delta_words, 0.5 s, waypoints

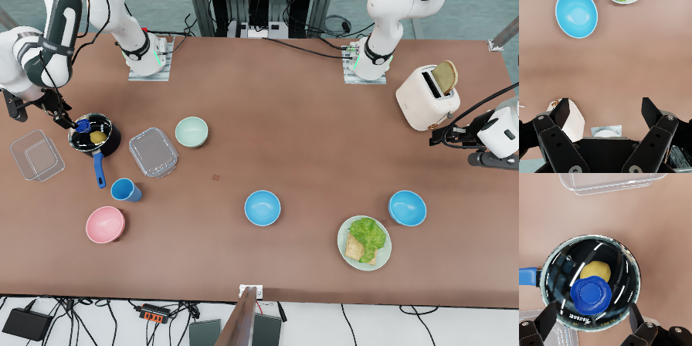R -691 846 496, -2 100 3, -47 -3 88, 81. L 496 637 293, -6 98 17, -99 -7 7, 89. Camera 1036, 0 95 32, 100 0 0

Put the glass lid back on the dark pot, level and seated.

R right 5 down 54 near 6 ccw 1 tipright 1 close 1
